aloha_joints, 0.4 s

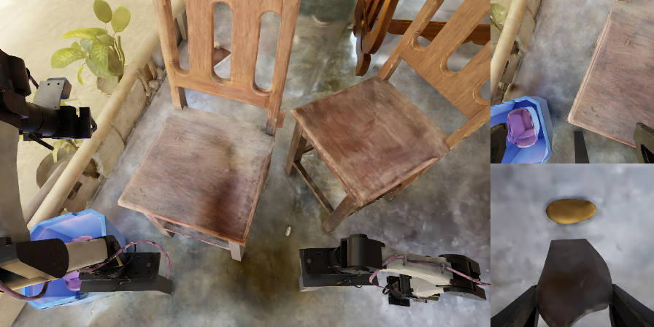R joints -100 192 91 24 0 -1, -60 -643 97, -3 -21 -98, -99 16 0, 48. L joints 13 73 91 -80 6 10, 270 355 815, 48 1 -88, 2 -100 0, 90. Camera -134 -44 1367, 47 -1 -88, -2 -100 0
[0.227, 1.281, 1.595, -1.394, 0.101, 0.179, 1.00, -1.752, 3.360, 1.590, 0.416, -0.005, -0.018, 0.54]

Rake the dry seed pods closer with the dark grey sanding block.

[0.227, 1.281, 1.595, -1.394, 0.101, 0.179, 1.00, -1.723, 3.408, 1.916, 0.108, 0.068, 0.118, 0.06]
